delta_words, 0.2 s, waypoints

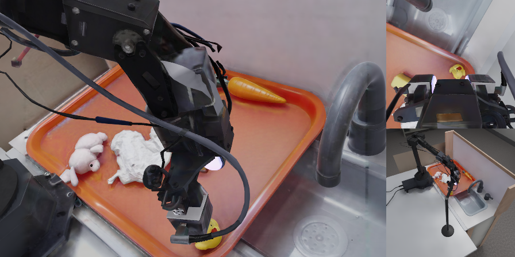R -52 257 201, 6 100 -1, -27 1 -96, 41. Camera 346, -17 67 73, 97 24 0

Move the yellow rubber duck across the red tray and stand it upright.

R left 7 down 10 cw 1 tipleft 2 close 2
